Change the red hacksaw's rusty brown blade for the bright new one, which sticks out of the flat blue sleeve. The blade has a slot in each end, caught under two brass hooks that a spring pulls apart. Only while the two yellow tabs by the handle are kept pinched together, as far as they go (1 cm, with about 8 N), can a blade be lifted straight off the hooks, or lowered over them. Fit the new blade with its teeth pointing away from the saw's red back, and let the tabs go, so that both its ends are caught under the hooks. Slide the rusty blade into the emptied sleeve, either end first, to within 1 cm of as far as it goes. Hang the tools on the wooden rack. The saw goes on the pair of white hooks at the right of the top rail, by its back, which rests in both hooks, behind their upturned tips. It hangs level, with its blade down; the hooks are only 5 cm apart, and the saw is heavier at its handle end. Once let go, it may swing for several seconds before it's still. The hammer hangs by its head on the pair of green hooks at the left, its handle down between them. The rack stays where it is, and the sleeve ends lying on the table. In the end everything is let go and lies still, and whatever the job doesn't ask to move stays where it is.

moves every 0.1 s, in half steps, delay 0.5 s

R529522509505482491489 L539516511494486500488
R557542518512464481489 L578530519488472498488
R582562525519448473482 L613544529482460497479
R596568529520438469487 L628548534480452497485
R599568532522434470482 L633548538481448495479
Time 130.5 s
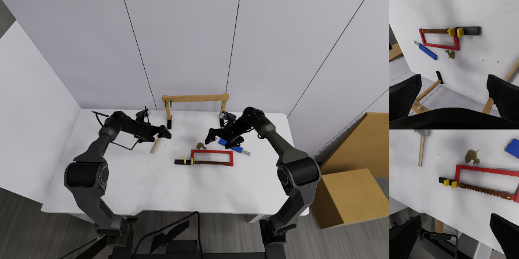C557 R523703356448585496585552506100 L466704366561578511421559517100

R599568532523434468487 L633542543482448495485
R601568533523434468481 L631538544484450496479
R600570536523434468487 L631538544484450496485
R603572540526434467482 L625534542484452496480
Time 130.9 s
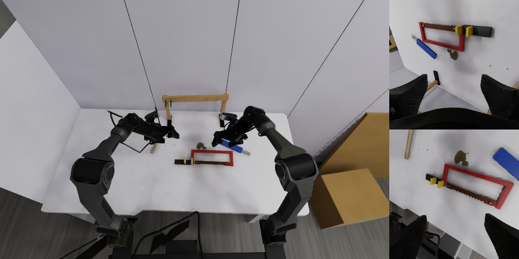C557 R533712360460591492587540528078 L481711368559580514419559499074

R603572538524434466487 L622532539484454496486
R591570531520442471486 L619530537486456497481
R579568528518450475491 L617530536486456497487
R549558519512468485495 L617532536486456497483
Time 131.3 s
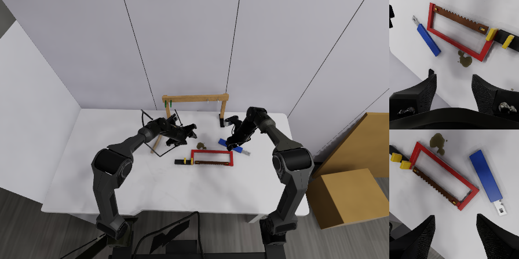C557 R549724364479597491575522562054 L503721374554582520424557470046

R525548514507482492500 L616532532484456496488
R510528508503492497500 L598536523484462498486
R506512507503496497500 L580538516485468499491
R505504504 L545536507492482499500
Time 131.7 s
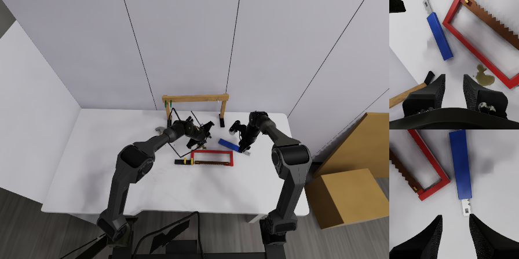C557 R563734368495600497556506583037 L520728379549584524433554449024

R506502502 L522532500496492500500
R504502501 L506514500
L506496502
L506486502
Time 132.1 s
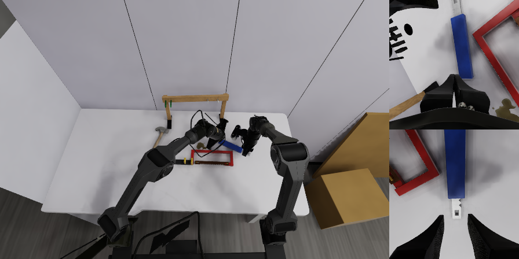C557 R567742370499600500548501588034 L540737385543586528449549429000

L507482503
L505482504
L506484502
L504488501
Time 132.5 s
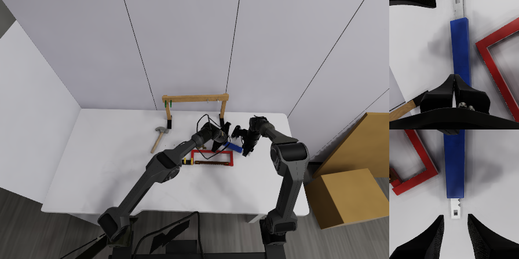C557 R567742370500600500547500588034 L542743384541587527452546425000

L504490500
L503490499
L501494498
hold
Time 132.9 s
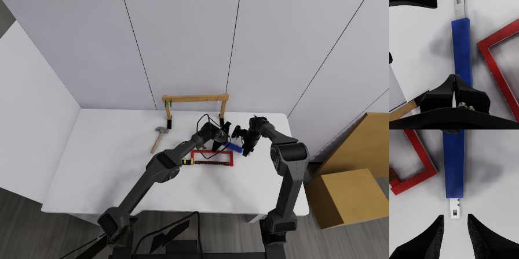C557 R567742370500600501547499588034 L542742385541587528452547426000

hold
hold
hold
hold
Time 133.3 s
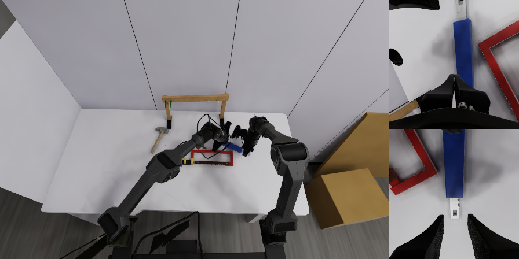C557 R567742370500600501547499588034 L543742385542586528452547426000

hold
hold
hold
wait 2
R496516500499498502500 L498518506
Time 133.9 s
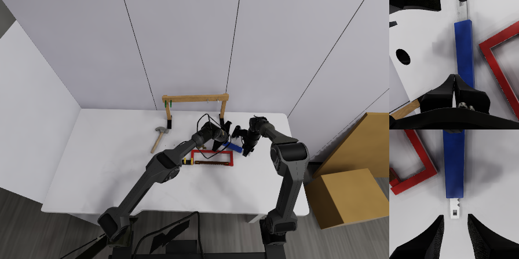C557 R567742370500600501547499588034 L543741385542586528452547426000

R494532500 L494534510500498500500
R494546500 L492544510
R494554498 L493556508
R494546500 L492554505
R494534500 L494546504
R496520500 L496532505
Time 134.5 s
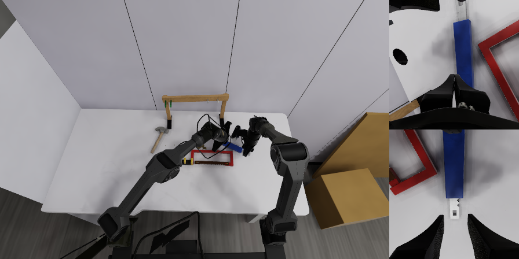C557 R567743371500600501546499589034 L543741385542586528452547426000

R496512499 L497520507
R496508499 L497520507
R497506497 L496520505
R495506496 L496518505
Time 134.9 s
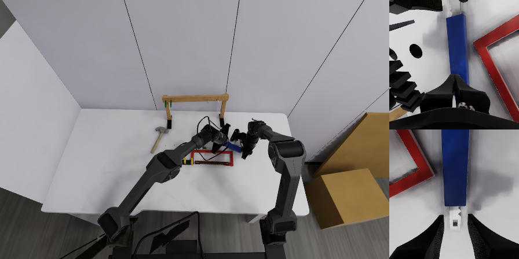C557 R567750371500600501546499589034 L542748384541587528452547426000

R495506496 L496518505
R496504499 L496518505
L495518502
L496516499
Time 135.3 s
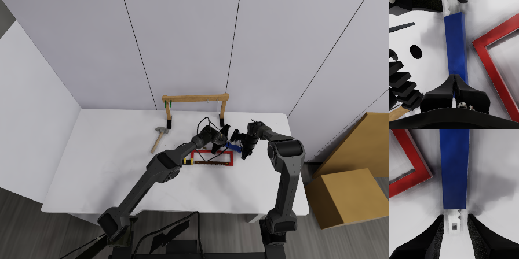C557 R567751371500600501546499589034 L542748385541586529452547426000

L496516499
L495516496
L495514496
L495514496
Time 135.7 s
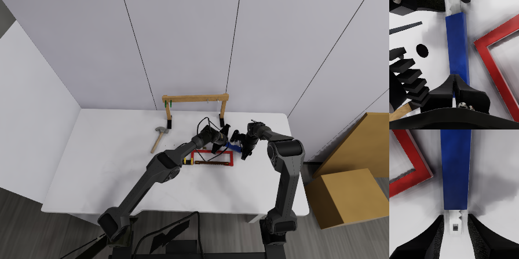C557 R567752370500600501546499589034 L543748385542586529452549427000

L495514496
R500500500498500499466 L495516496
R500500500498500499466 L495520496
R516500491498502499481 L495520496
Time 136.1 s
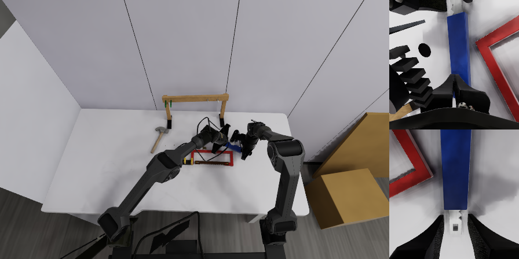C557 R567752370500600501546499589034 L543748386543585530453549427000

R532496484500502500483 L495518496
R556498470500500500483 L493518495
R580498458498500499483 L493518495
R592500452 L494518493
R594500451 L494520493
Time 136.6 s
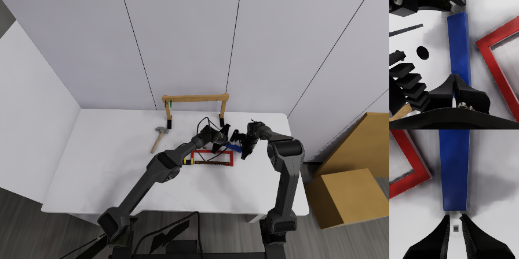C557 R567752371500600501546499589017 L543748386543585530453550427000

R595500449 L494520493
R595500449 L494518493
R593488448 L494518493
R591476447 L494520493
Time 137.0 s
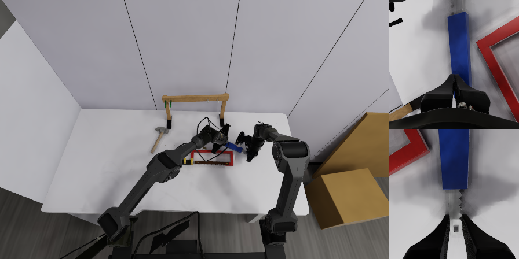C557 R577752365499600500547501588017 L543748386543585530453550427000

R531472454501462496490 L495488492
R468470466503428497490 L496458488
R421478472503404497490 L465438474493516512514
R406486472501396496490 L435416462493532519510
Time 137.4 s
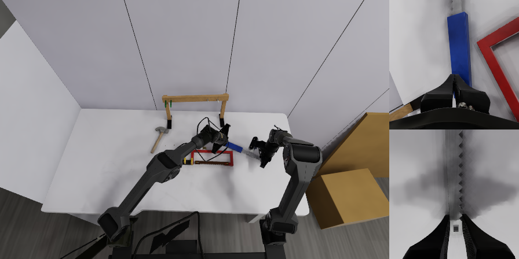C557 R590752359499600500548501588017 L543748386543585530453550427000

R407492475501400496490 L415416452493550523517
R412492477503404497490 L407424451494560521510
R434502483503422497490 L406440444494564521518
R452512486503438497490 L403454439491566522513
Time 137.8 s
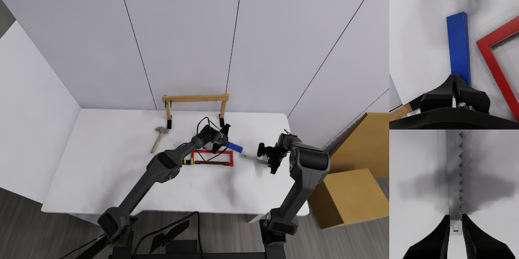C557 R591748351498600499521501598017 L541748384541587527451546426004

R475520493503462497490 L402460437491566524518
R491526496503480499490 L403458435491566524512
R501520498501490498490 L400458436491566524518
R503510499501494498490 L396460441493568525513
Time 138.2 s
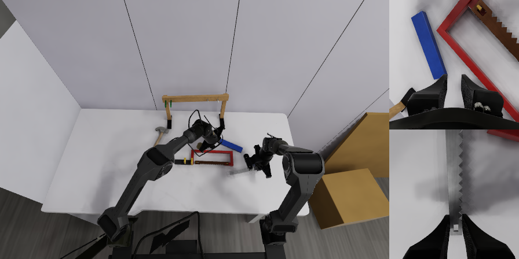C557 R576748346498600498470501595017 L525742376532594509425531442027

R503502497 L404466450494562526515
R501500496 L412472455493556523509
R502500494 L442484473496536516505
R502500494 L471492487496520509500
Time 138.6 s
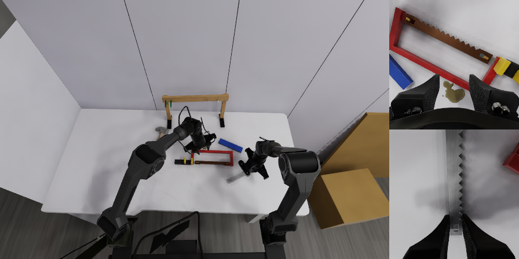C557 R572752346499600500457500590017 L508740365519598490406515471051

R501500496 L490486498500508504500
R501500496 L497482501
R501500496 L501480503
L502478505
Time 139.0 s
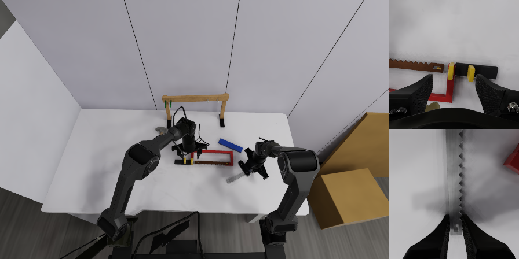C557 R572752347499600500457499590017 L493741357501598480400501501065

L502476505
L502476505
L504478506
L505480504
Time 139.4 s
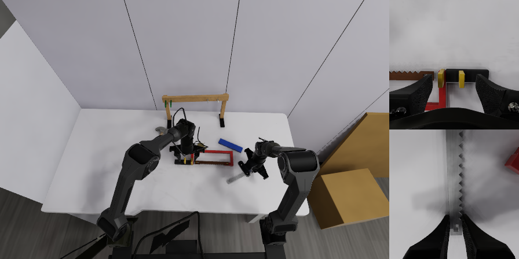C557 R572752347499600501455499589017 L492742356498598478400499504065

L506484502
L504490501
L503496499
hold
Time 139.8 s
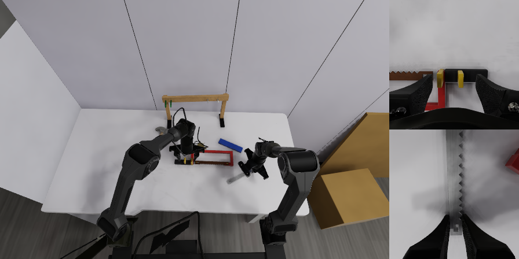C557 R572752347499600501455499589017 L492741356498598478400499504065

hold
hold
hold
R501500498500500500517 L502522501
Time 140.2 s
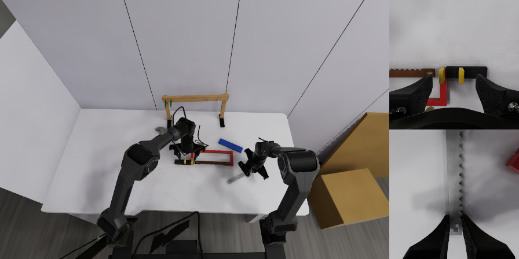C557 R572752347499600501455499589017 L492739357498598480400499505065

R501500498500500500517 L506542500499500497500
R500476500500502500513 L506552502
R496454505 L502558501
R459444516502518501500 L501544498
R422446530504534501500 L501530498
R392462540504548501500 L501520498
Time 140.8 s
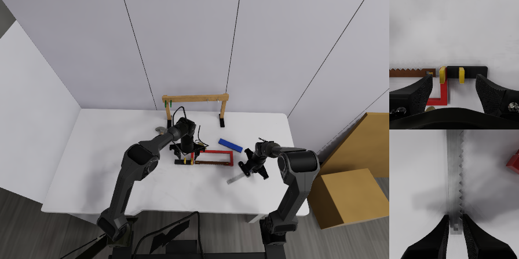C557 R573752346500600500455500589031 L492739357498598480400499505065

R381474542504554501500 L501518498
R382484540504554501500 L501518498498500499460
R385490537504554501500 L499518497498500499460
R402494533503546503500 L499516497498498499474
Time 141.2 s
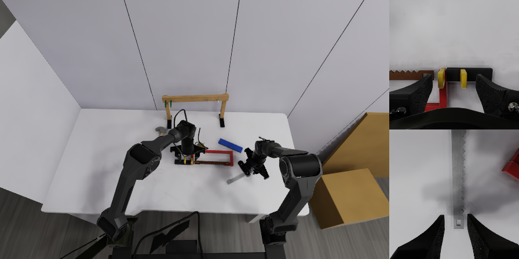C557 R570747345500600498457502590032 L493744357499598480400499505065

R416494530501540503500 L497512497497498501492
R444502523501528503500 L497512497497500501493
R463510518503518503500 L497512497497500501493
R480508514504510501500 L497512497
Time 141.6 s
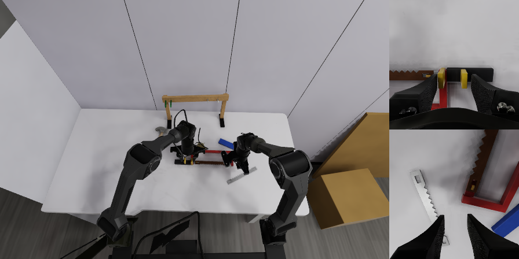C557 R551743350500600499482501598032 L493745357499598481400500505042

R485502516506506502500 L497512497
R487498516506504502500 L497510497
R486496518505504504500 L497510497
R486496518505504504500 L497510497
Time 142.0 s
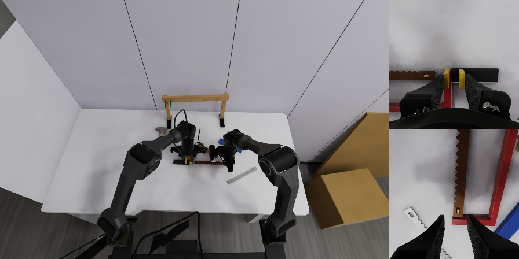C557 R539744353500600499502501600032 L493745357499598481400500505032

R486496518507504505500 L497510497
R489496513505504504500 L499510497
R493498508 L499510497
R493498506 L499510497
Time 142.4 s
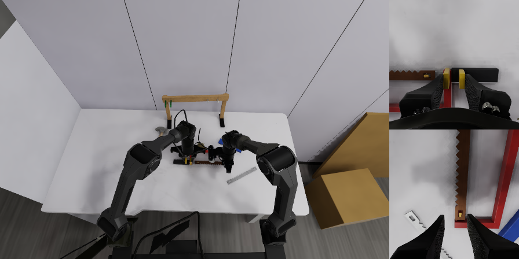C557 R539745352501600498503502600032 L493745357499598481400500505032

R497500503 L497510497
L497510497
L497510497
L499510497
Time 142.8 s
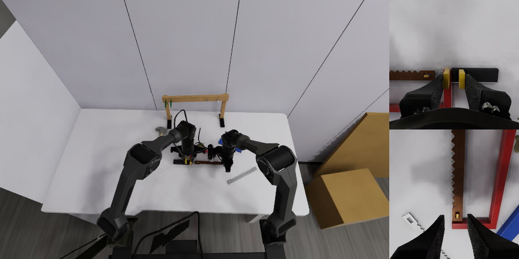C557 R538744354500600499504501600032 L493745357499598481400500505032

L499510497
R497516497 L499510497
R493534497 L497510497
R494538498 L497510497
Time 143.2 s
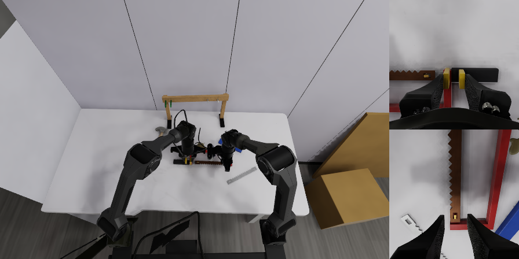C557 R538744355500600500504500600032 L493745357499598481400500505032

R498536495 L499510497
R502522494 L499510497
R502512494 L497510497
R502506494 L497510497
R504504495 L497510497
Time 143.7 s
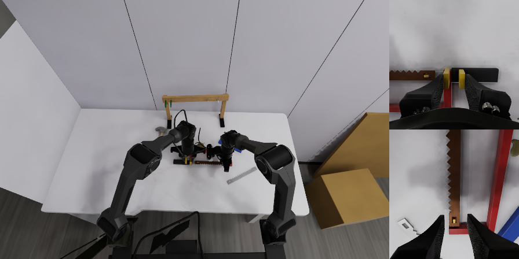C557 R537748355499600501505499600032 L493745357499598481400500505032

R505504493 L499510497
R504502495 L499510497
R501500496 L497510497
R500500500 L497510497
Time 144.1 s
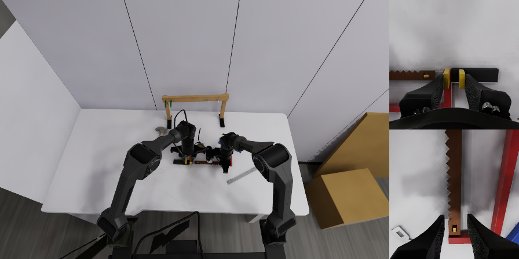C557 R536750355499600501505499600032 L493745357499598481400500505032

L499510497
R500500500500500500467 L497510497
R500500500500500500467 L497510497
R500500500500500500482 L499510497
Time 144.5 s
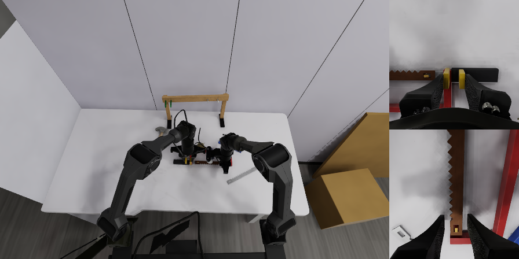C557 R537751354500600500505500600032 L493745357499598481400500505032

R500500500500500500483 L500510496
R500500500500500500483 L497510497
R500500500500500500483 L497510497
R504492500 L497510497
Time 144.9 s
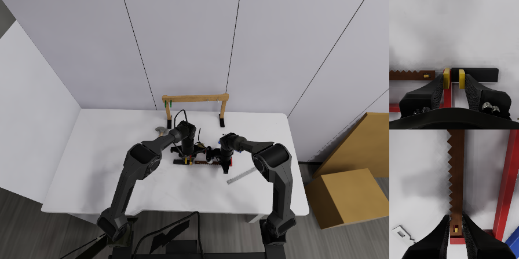C557 R537751354500600500505500600017 L493745357499598481400500505032

R508484501 L497510497
R507472498 L497510497
R504458500 L497510497
R541458499500508500490 L499510497
R579462501500516500490 L499510497
R613478501498522499490 L497510497499500502531
R630490497498524499490 L497510497499500502531
R634496496498522499490 L500478496503498499519
R635498501502522501490 L503438499507498494500
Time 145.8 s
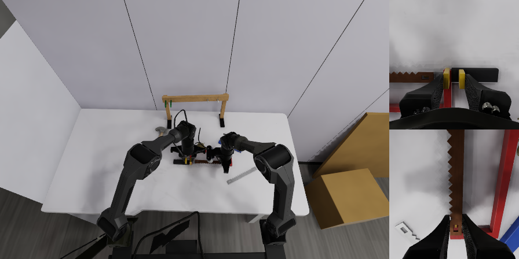C557 R538747354499600501506499600017 L493745357499598481400500505032

R633496506504522501490 L534414517515484484493
R633498506504524501490 L562406533518472477493
R632496504504524501490 L584428543516456474486
R632498502504522501490 L598448553517450472490
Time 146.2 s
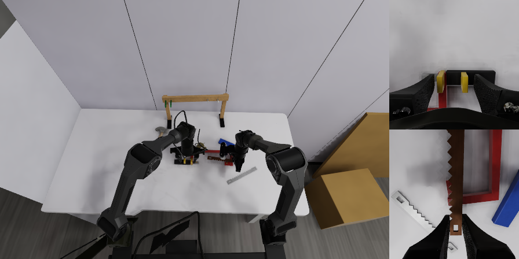C557 R555745354500600499518501598017 L492747356498598479400499505060

R623502503504520501490 L602464557515446472486
R616508506504518500490 L602480559513444471490
R566526513503512499490 L601486556512444470485
R523540518503506499490 L600484558513444471489
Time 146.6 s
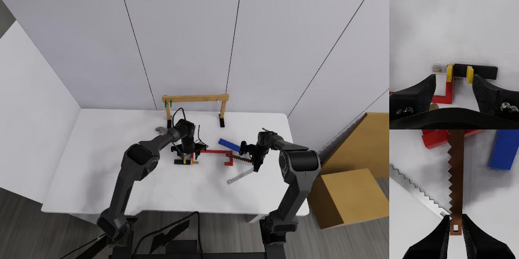C557 R580745353500600498534502594017 L498739360508599485401507493050

R490532520 L601482560513444471485
R481514521 L601478560513444471490
R485502518 L599476560513444471487
R495498513 L597476561513444473491
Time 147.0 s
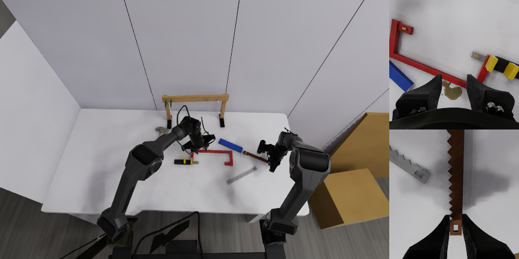C557 R598747353499600499546501589017 L513738368524597497409521464031

R500498511 L587488557514450475489
R503498510 L579496552513454477493
R503498510 L552504533510472485500
R503498510 L529506520506486490500
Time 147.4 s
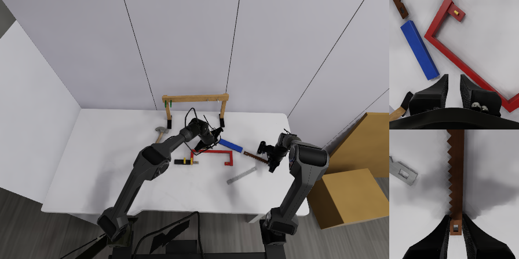C557 R596752354499600499546501589017 L529740377536593512428535440012

R502498507 L515494512507496494500
R500498504 L510478513507498494500
L510468513507498494500
L509468510506500496500
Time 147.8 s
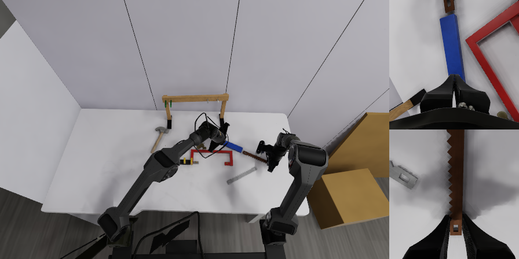C557 R596752355499600499546501589017 L541745384540588525450544425000

L509468510506500496500
L509468510506500496500
L506474507
L503480503
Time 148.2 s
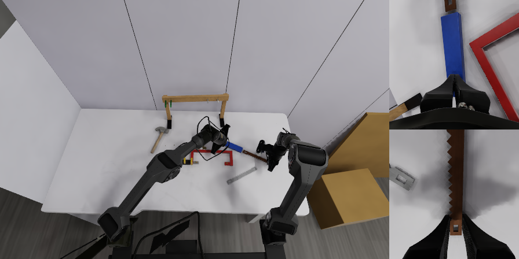C557 R596752356500600500546500589017 L541748384540588526451544425000

L502484501
L502484501
L502490501
hold
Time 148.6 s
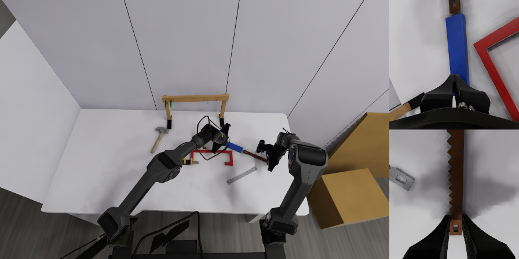C557 R596752356500600500546500589017 L542746385541587527452546425000

hold
hold
hold
R499500502499498502490 L499520497
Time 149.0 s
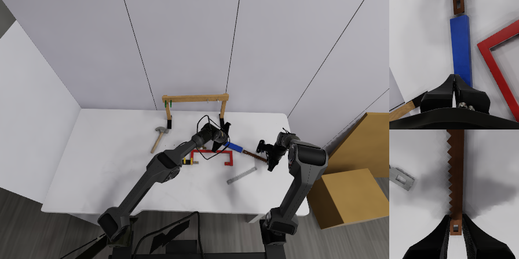C557 R596752356500600500546500589017 L543744385542586528453547426000

R499500504 L499540497
L498548495
L497554492
R496502499 L497546492
R491502501 L498532495
R488502504 L498528495
R485500505 L497528492
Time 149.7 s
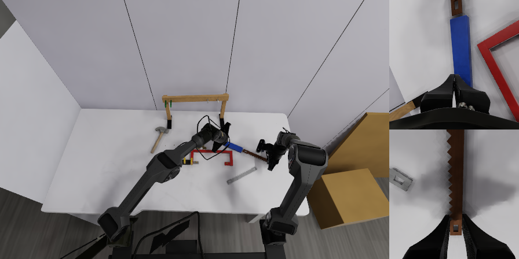C557 R596751357500600501546499589017 L543746385542586529453548426000

R480500507 L497528492
R476502508 L496528494
R481502504 L497526492
R490500498 L495526492
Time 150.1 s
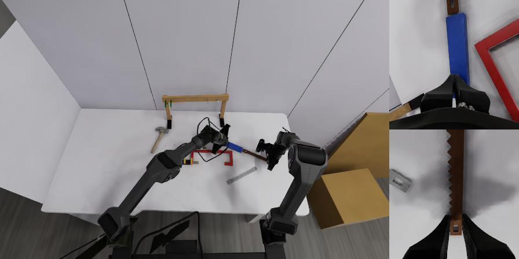C557 R595751357499600501545499589017 L543748385542586530453549426000

R498500495 L495524492
R500500496 L495524492
R500500496 L493524491
R500500496 L493524491
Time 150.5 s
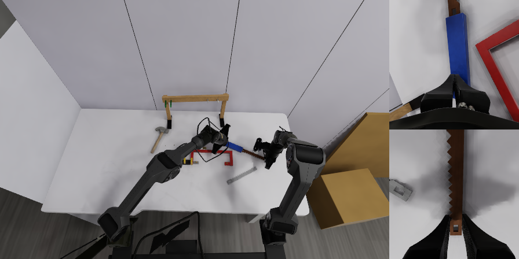C557 R593751359499600502544499590017 L543748385543585530454549426000

R500500496 L493524491
R500500496 L493524491496500505500
L493522491496500505500
L493524491496500505500
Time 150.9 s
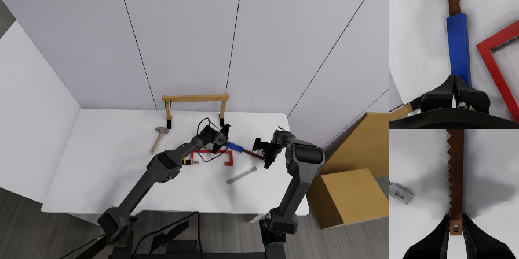C557 R592752359499600501544499590017 L543748386543585531454550427000

L493524491494500504500
R473500513 L493524491494500504500
R447500527 L493522491496500505500
R425498540 L493524491496500505500
